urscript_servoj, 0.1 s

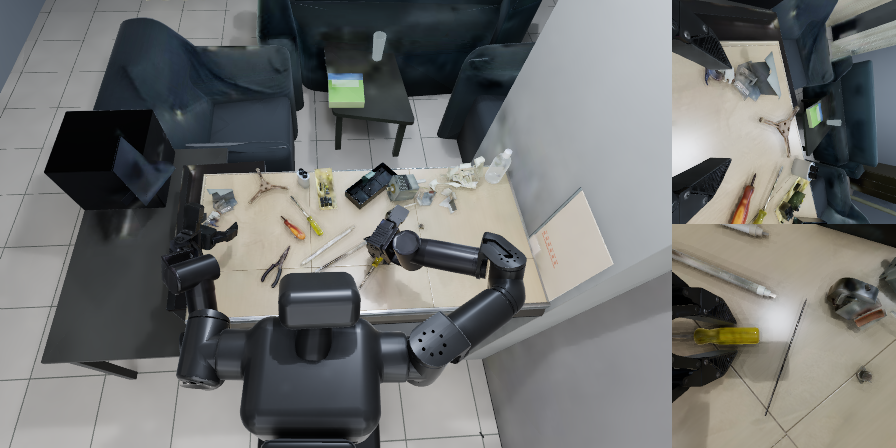R joints -85 -56 108 -121 -154 -15 -72, 402 -203 17, 14 -10 -99, -55 -84 1, 34. L joints -2 11 17 -134 -29 72 -61, 484 333 114, 78 -23 -59, -28 -96 0, 103. Camera -140 -28 1260, 47 -1 -88, 2 -100 2
servoj([-1.4851, -0.9726, 1.8767, -2.1183, -2.6935, -0.2683, -1.2652]) # right
rq_move(171) # right
servoj([-0.0435, 0.1883, 0.2930, -2.3455, -0.5029, 1.2491, -1.0611]) # left
rq_move(0) # left

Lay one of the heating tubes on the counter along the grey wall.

servoj([-1.4915, -0.9743, 1.8775, -2.1209, -2.6956, -0.2685, -1.2652]) # right
rq_move(169) # right
